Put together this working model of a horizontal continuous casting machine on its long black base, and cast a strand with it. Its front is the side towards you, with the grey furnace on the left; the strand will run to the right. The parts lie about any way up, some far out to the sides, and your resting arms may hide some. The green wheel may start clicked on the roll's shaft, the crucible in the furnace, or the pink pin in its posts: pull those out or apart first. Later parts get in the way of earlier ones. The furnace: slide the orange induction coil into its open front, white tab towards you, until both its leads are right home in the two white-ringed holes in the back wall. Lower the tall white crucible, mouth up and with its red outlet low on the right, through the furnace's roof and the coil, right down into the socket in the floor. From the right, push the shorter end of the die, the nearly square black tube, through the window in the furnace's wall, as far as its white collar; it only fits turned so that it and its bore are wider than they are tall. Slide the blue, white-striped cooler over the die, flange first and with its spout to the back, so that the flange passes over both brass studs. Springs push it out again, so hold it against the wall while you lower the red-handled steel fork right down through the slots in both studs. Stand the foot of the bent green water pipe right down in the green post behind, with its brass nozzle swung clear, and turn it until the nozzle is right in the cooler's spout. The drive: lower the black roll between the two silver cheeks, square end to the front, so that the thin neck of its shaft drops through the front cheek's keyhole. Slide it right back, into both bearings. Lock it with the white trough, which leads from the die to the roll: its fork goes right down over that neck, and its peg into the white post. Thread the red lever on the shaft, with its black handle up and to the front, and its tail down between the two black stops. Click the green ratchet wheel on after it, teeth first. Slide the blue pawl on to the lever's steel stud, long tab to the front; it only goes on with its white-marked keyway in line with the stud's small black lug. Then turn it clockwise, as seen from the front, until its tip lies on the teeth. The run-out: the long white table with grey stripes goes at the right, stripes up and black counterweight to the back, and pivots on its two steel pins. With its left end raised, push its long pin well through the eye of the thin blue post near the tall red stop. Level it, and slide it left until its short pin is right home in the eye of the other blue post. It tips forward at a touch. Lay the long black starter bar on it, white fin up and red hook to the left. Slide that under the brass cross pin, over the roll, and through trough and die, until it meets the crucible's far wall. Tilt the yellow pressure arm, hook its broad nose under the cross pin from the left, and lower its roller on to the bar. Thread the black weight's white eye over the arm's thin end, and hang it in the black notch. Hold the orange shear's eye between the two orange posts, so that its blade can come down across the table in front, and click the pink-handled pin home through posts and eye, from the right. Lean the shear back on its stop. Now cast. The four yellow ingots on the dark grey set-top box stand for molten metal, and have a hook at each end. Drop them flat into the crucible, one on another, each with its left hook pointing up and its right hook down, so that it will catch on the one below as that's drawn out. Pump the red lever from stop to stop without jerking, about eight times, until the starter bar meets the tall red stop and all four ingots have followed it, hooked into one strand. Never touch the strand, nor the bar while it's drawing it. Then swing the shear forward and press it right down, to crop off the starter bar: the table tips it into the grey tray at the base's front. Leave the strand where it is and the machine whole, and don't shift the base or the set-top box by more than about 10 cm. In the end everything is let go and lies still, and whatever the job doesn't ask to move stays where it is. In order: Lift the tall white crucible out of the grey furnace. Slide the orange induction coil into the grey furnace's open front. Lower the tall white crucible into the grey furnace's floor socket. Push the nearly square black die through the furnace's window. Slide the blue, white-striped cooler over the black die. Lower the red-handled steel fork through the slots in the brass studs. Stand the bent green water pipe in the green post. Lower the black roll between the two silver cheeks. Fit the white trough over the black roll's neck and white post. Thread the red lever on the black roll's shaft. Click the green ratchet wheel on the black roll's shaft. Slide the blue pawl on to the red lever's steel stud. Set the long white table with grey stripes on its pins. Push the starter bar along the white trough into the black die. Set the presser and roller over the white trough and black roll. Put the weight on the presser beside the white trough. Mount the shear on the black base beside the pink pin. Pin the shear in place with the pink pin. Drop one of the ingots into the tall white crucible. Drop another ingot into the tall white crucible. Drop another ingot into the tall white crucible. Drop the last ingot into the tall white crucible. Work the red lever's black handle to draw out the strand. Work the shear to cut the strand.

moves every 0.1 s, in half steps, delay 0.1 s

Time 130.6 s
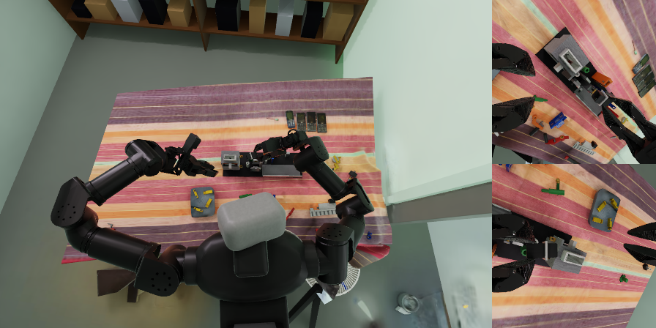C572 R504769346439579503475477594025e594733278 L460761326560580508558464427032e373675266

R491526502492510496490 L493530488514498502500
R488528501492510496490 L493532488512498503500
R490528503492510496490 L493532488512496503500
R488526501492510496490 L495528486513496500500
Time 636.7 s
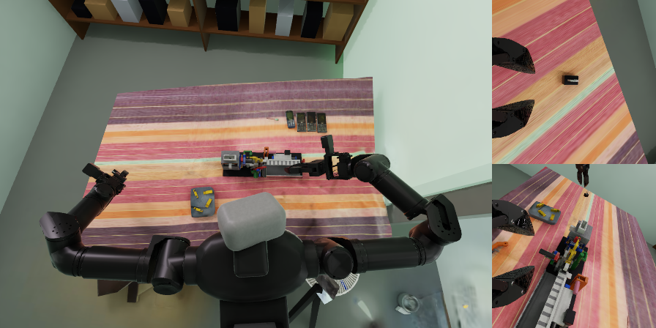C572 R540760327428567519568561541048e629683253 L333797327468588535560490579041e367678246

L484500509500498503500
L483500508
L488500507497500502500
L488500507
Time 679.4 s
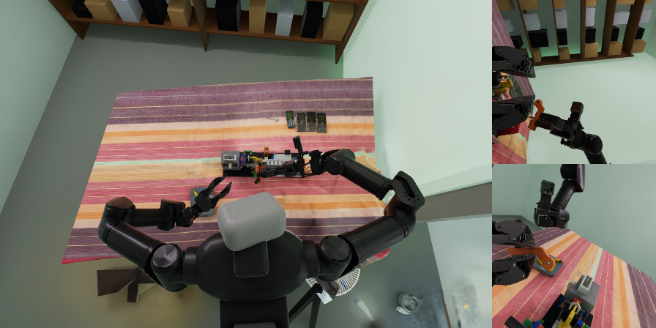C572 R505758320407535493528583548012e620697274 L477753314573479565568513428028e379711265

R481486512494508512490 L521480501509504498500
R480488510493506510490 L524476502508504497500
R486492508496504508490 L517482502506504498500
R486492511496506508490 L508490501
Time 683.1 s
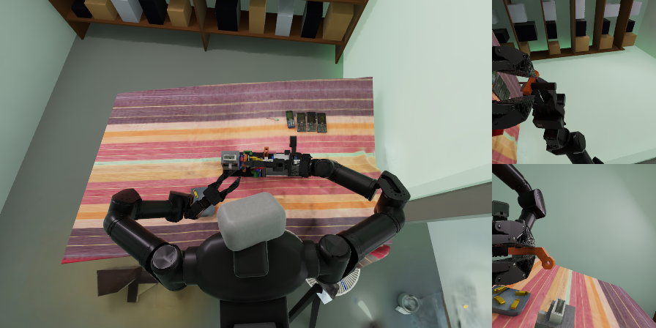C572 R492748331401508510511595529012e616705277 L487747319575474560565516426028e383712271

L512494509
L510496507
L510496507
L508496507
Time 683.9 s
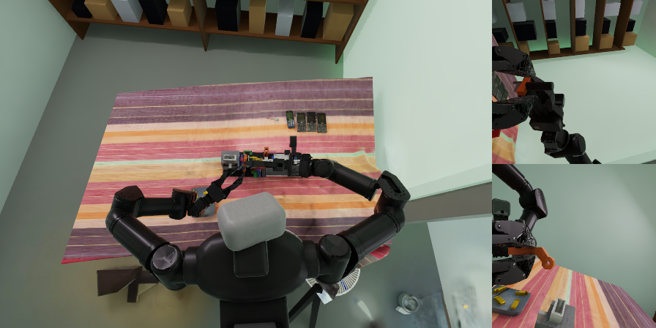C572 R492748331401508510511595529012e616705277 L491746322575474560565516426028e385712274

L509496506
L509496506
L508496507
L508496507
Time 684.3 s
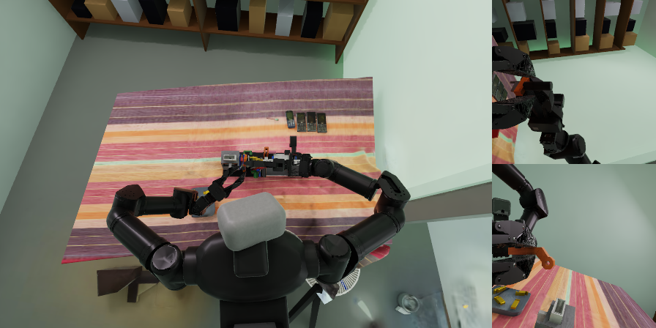C572 R492748331401508510511595529012e616705277 L492745323575474560565516426028e386712275

L508496507
L506496505
L504498502499500498472
L500500500499500498472
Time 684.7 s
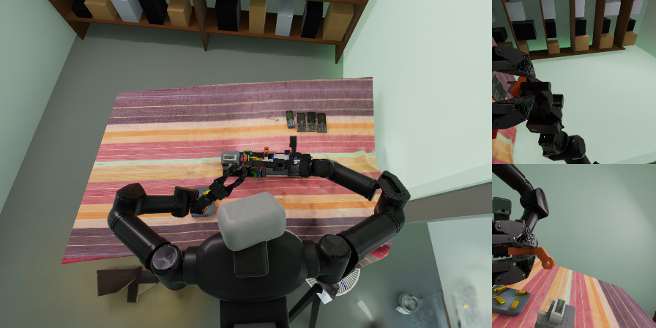C572 R492748331401508510511595529012e616705277 L494745324575474560565516426024e386712276

L500500500499500498481
L499500498499500498486
L499500498499500498486
L500502500499500498486
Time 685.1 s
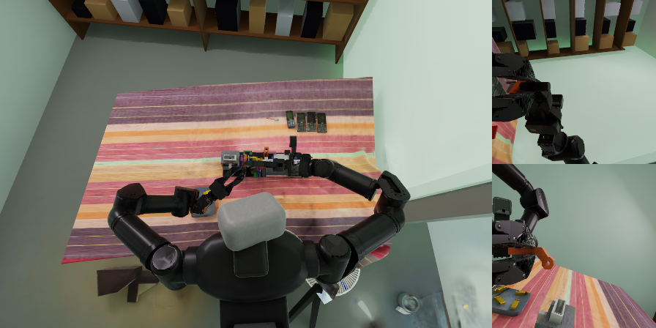C572 R492748330401508510511595529012e616705277 L494744325575473560565516426015e386712276

L500502500
hold
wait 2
R500500500500500500514
R500500500500500500511
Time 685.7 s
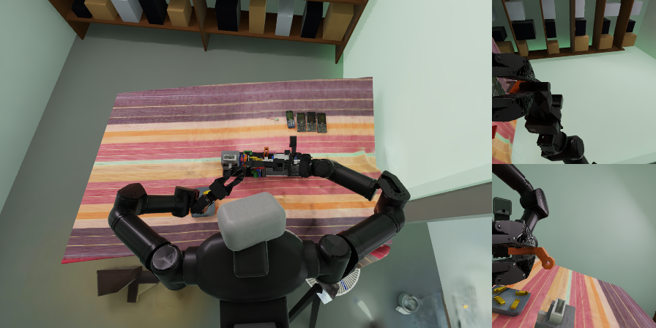C572 R492748331401508510511595529012e616705277 L494744325575473560565515426015e387712276

R500500500500500500509
hold
hold
hold
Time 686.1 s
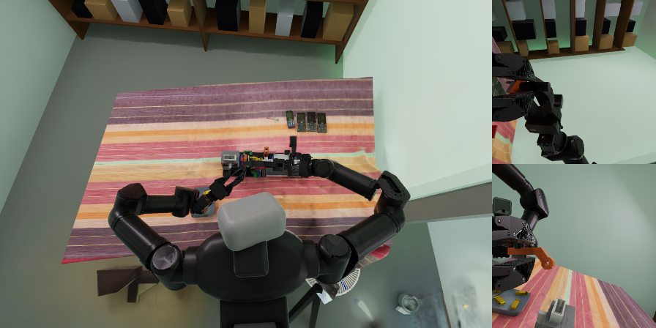C572 R492748331401508510511595529021e616705277 L494744325575473560565515426015e387712276

hold
R513498500
R524498499
R532498499
R529498498
R522498499
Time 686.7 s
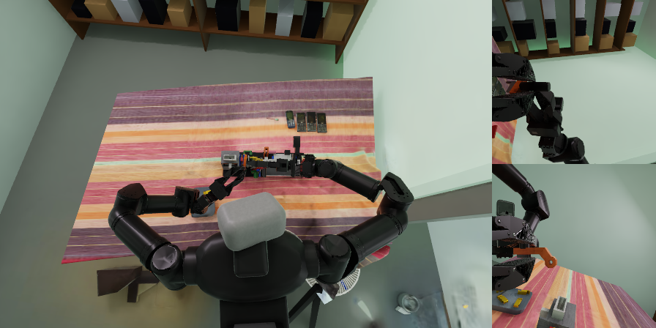C572 R496748330401508510511595529021e618703275 L494745325575473560565515426015e387712276

R520498500
R522498499
R523498500
R520500500
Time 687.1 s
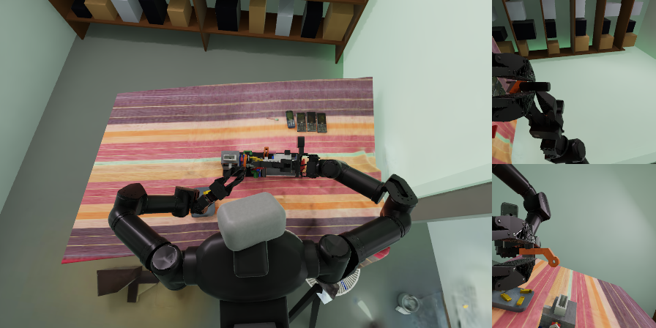C572 R500748329401508510510595529021e619702273 L494745325575473560565515426015e387712276

R516500501
R516500501
R516500501
R514500502
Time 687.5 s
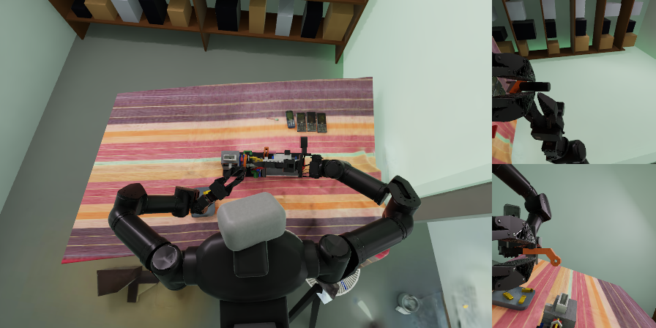C572 R503747329401508510510595529021e620701272 L494745325575473560565515426015e387712276

R513500500
R513500500
R511500502
R511500502
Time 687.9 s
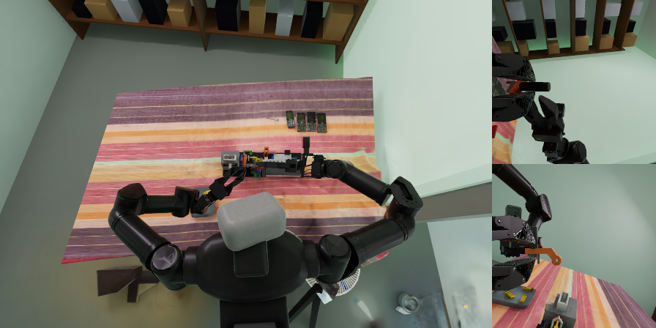C572 R505747329401508510510595529021e621700271 L494745325575473560565515426015e387712276

R511500502
R513500500
R513500500
R511500502
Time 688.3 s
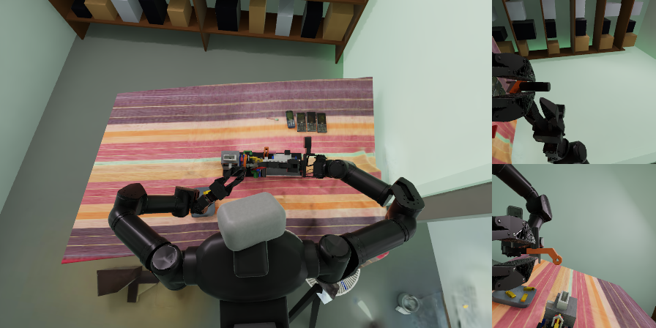C572 R507747329401508510510595529021e622699270 L494745325575473560565515426015e387712276

R511500502
R511500502
R508500501
R506500501
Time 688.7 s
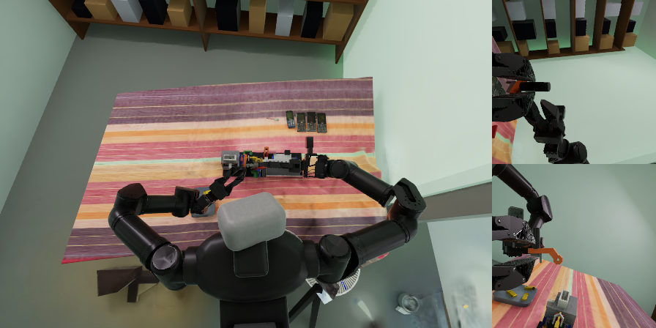C572 R508747329401508510511595529021e622699269 L494745325575473560565515426015e387712276

hold
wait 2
R513500500 L505504506493500500490
R526500501 L511508514485500504490
R531502504 L517508515484502502490
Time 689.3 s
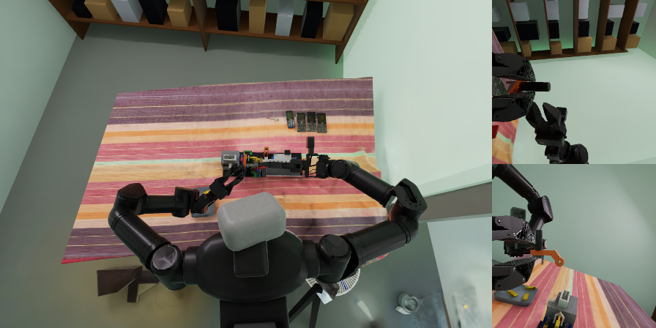C572 R510747329401508509510595529021e623698268 L494746326575476562566512426015e387712276

R531502504 L515506513484502502490
R522502503 L513504508488502501490
R525502503 L512502506490502500490
R527502502 L513506510488500501490
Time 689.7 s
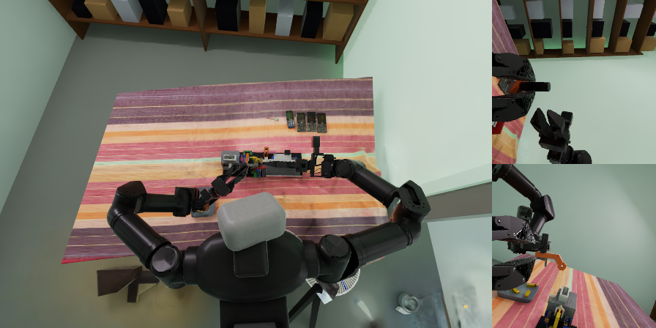C572 R516747329401508510510595529021e624697267 L496747329575484564565505424015e387709278

R531504504 L514506512487500502490
R530502503 L514504509487502502490
R531502501 L514504509488502501490
R527502502 L513504508490502500490
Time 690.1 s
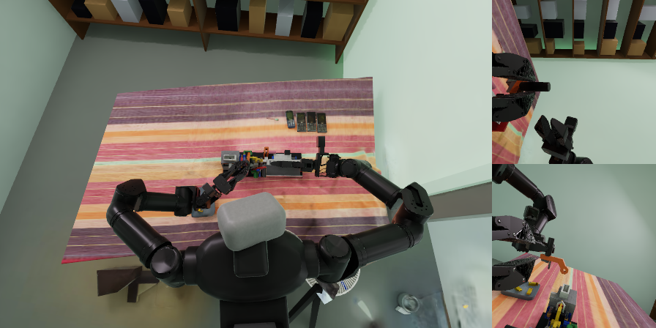C572 R521747329401508510510595529021e625696265 L498749332575491565566498425015e387707280

R514504502 L516506511486502501490
R504502502 L518510517481502505490
L521508517480502503490
L517504512486502501490
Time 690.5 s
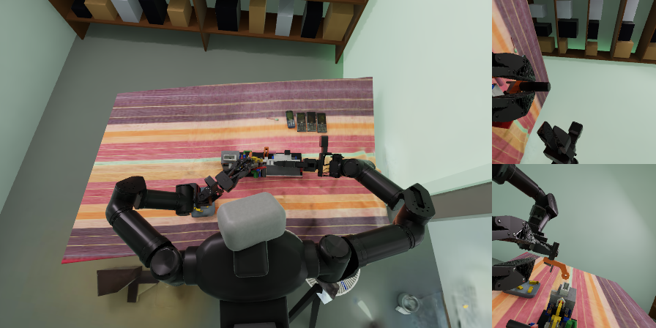C572 R524747330401508510511595529021e625695265 L500751335575500566566490425015e388704282

L518506511484502502490
L518510517480502503490
L521504517481502502490
L518502514486502501490
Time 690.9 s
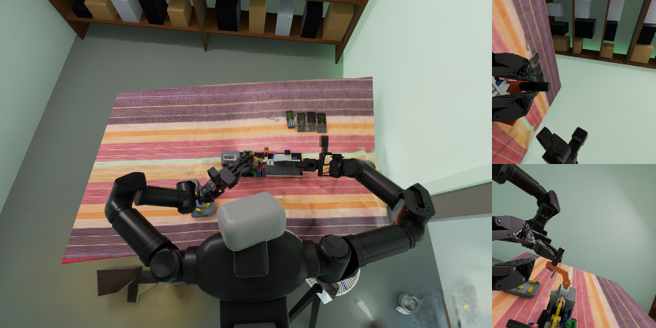C572 R524747330401508510511595529021e625695265 L503754339575511565566480427015e389701284

L520504513484502502490
L521506517481502502490
L523502520481502502490e504486509
L519500515486502501490e505490506
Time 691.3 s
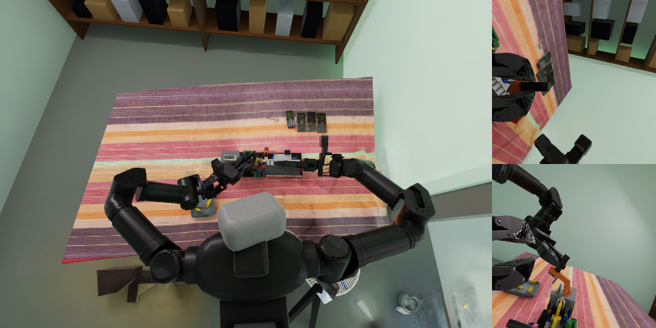C572 R524747330401508510511595529021e625695265 L506757343575521563566471431015e390697287

L518496517486502501490
L519504518481502502490
L523500520481502502490
L519500515486502501490
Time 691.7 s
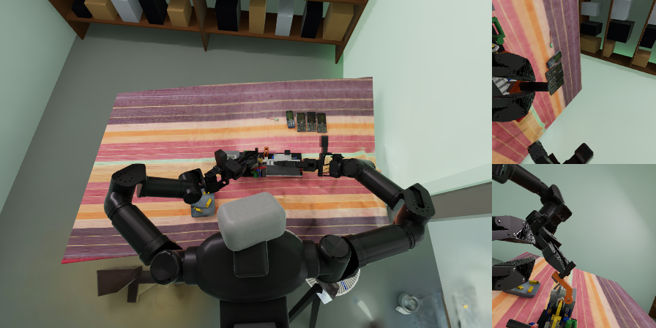C572 R524747330401508510511595529021e625695265 L509759346575531559567463435015e391694289

L517500519486502501490
L517506522482500503490
L519502525482500503490
L519500518486502501490
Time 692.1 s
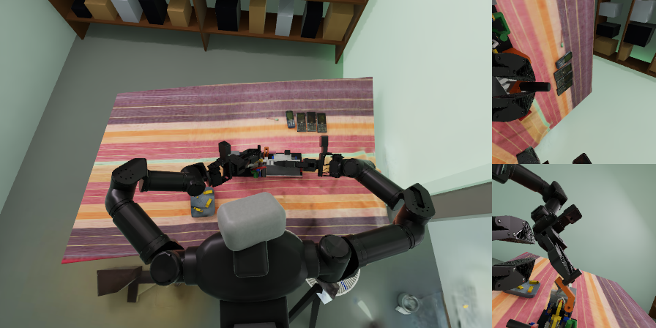C572 R524747330401508510511595529021e625695265 L512761350574540554567455441015e394691292

L517500522486502501490
L518506524484502502490
L521502527484500502490
L517502519486500501490
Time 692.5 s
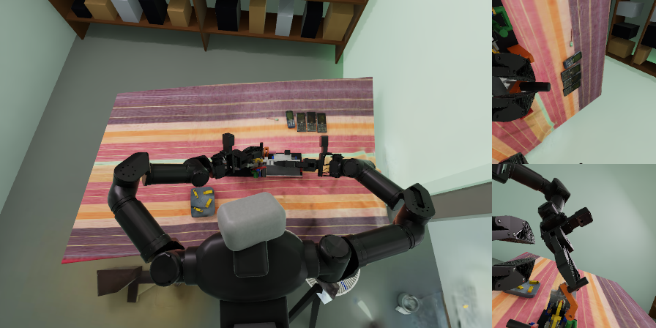C572 R524747330401508510511595529021e625695265 L515763353573548548568449447015e398688295

L517500519484502502490
L517506522481502502490
L520502530481500502490
L515502523486500501490
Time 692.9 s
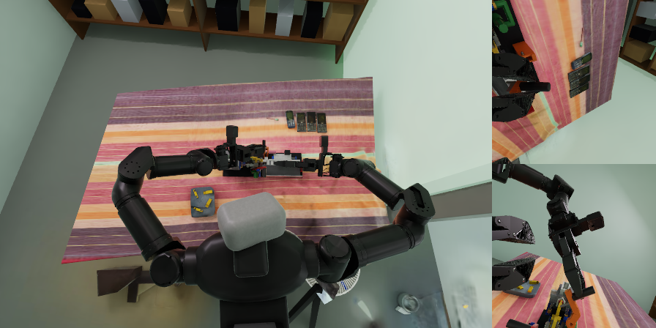C572 R524747330401508510511595529021e625695265 L517765357573555541568443455015e403685298

L516502521488502501490
L513510518487500502490
L515508519488500501490
L513506518488502501490
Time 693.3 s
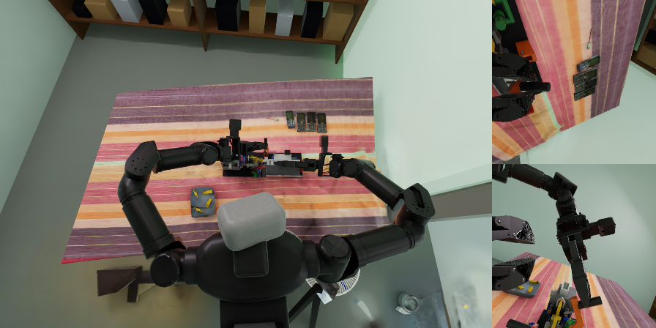C572 R524747330401508510511595529021e625695265 L520767360572560535569439461015e408684301

L512508516488500501490
L511504514493500500490
L508506507
L504510502
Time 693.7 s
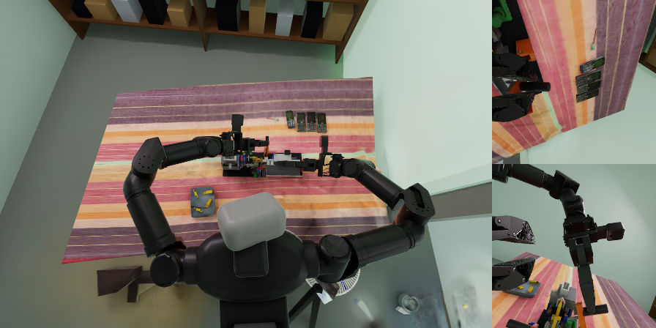C572 R524747330401508510511595529021e625695265 L522769363572563531570437466015e413684303

L503514500497500500490
L501514502
L503512500
L504512499
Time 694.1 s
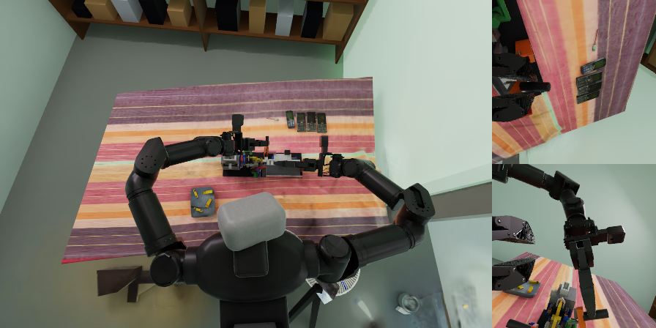C572 R524747330401508510511595529021e625695265 L522771364572563530570437467015e414685303

L503510500
L500510500
L501510502
L503510500
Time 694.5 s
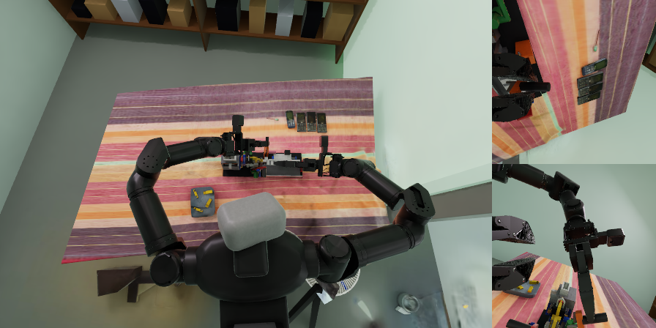C572 R524747330401508510511595529021e625695265 L522773364572563530570436467015e415686304

L503510500498502501490
L503510500
L501510502
L502512499
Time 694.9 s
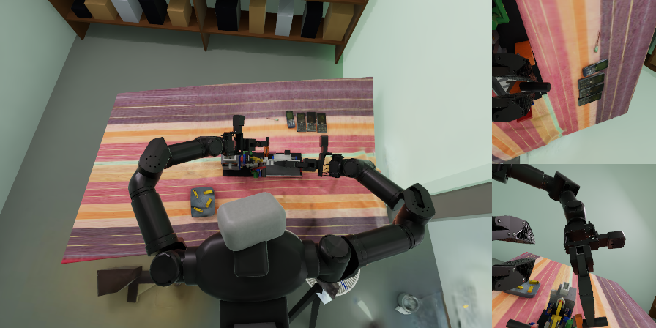C572 R524747330401508510511595529021e625695265 L522775364572563529570437467015e416687304

L502510499
L502506499
hold
hold
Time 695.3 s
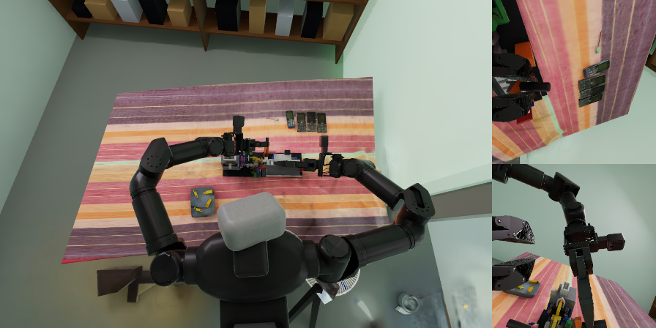C572 R524747330401508510511595529021e625695265 L522776364572564529570436467015e416688304

hold
R505500506506496498511 L489500498
R508500514511492494511 L478500497
R509498521514492492508 L469500499
R509496521514492492500 L469498499
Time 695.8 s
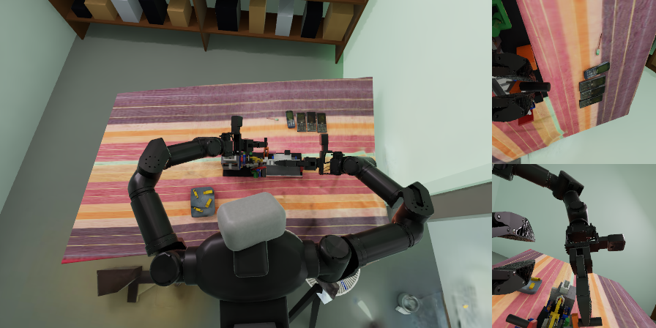C572 R525748331401511506512593534030e624695266 L519776364572564529570437467015e415688304

R507498515509492496500 L477498500
R505496516509494496500 L477498500
R507498515510494493500 L475498497
R507496515511494494500 L469498499
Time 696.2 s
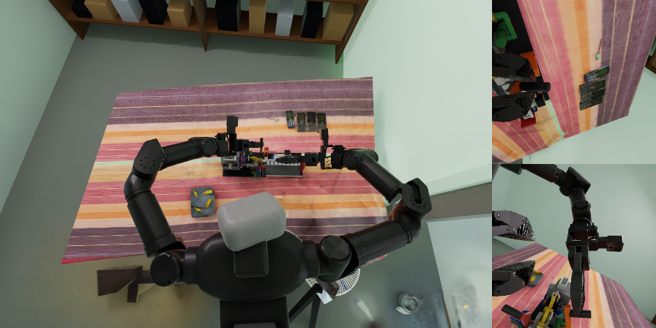C572 R526748334401515502515590541031e623695270 L514776364572564529570437467015e411687302

R505496516511494494500 L470498497
R505498516511492494500 L470498497
R507496515509494496500 L473498498
R509498521512492493500 L486498498
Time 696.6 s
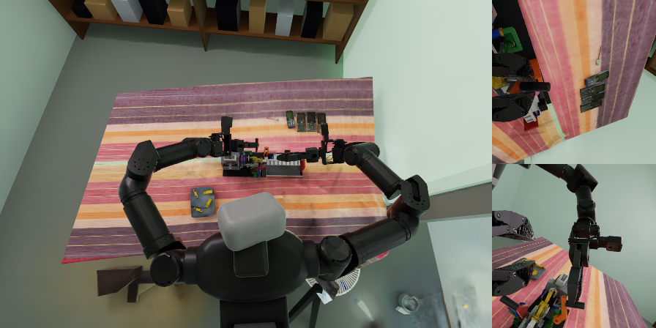C572 R528748336402519498516586548031e622695272 L509776364572564529570437467015e408686301

R511498524517488489500 L497498500
R512494529520488490500
R512496529520488490500
R512498529519486488500
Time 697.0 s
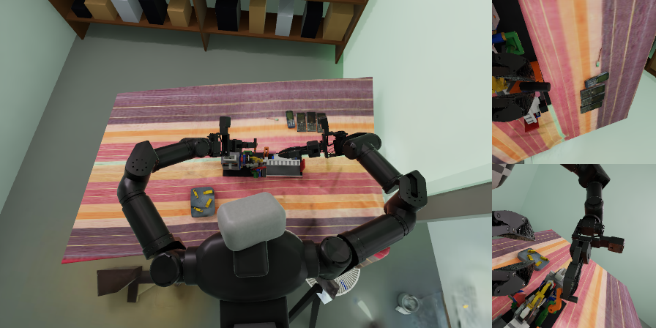C572 R530748340404527493517579559031e619694276 L507777364572564529570437467015e406686300

R510496530519486488500
R513496530516490491500
R513498530514492492500
R513500528512492493500
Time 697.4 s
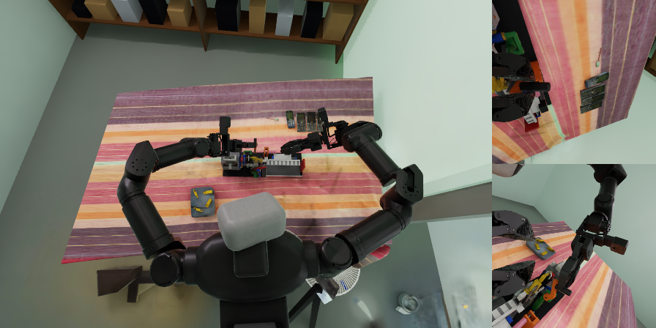C572 R533748346407535488518570569031e616693281 L507776364572564529570437467015e407686300

R512498529512490493500
R510500523511492494500
R507508520511494494500
R509520516510494493500
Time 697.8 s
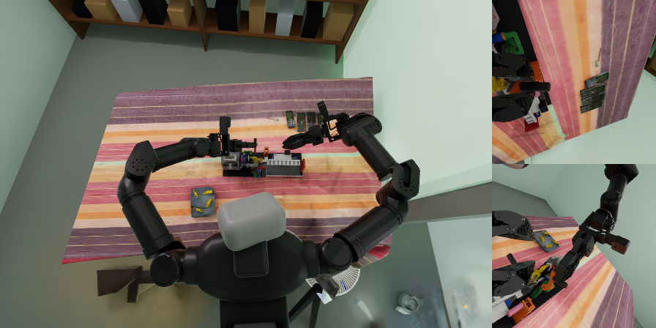C572 R535748351410541485516563576031e614692285 L507776364572564529570437467015e407686300

R508524517508494494500
R508524517509494496500
R507526515511492494500
R507522510508494494500
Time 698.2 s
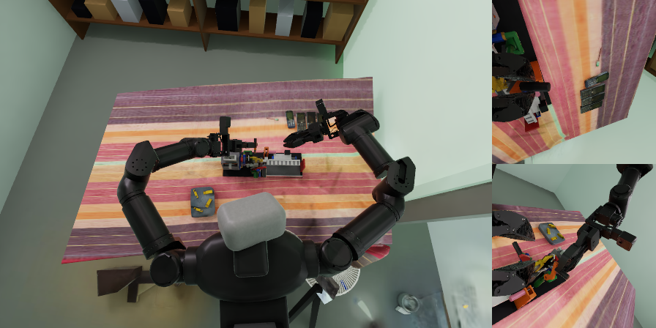C572 R537753354412546484515557581031e611693288 L507776363572564529570437467015e407686300

R504524509506494495500
R506528508506494495500
R505532506508494494500
R506532508508494494500
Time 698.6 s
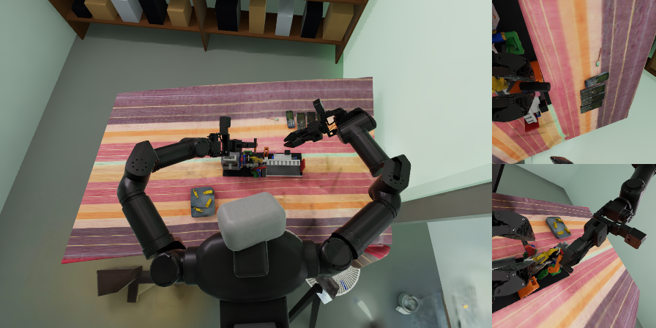C572 R538757357415550483513551585031e609694290 L507776363572564529570437467015e407686300

R506530508508494494500
R505532506508494494500
R502522503505496496500
R502524503505496496500
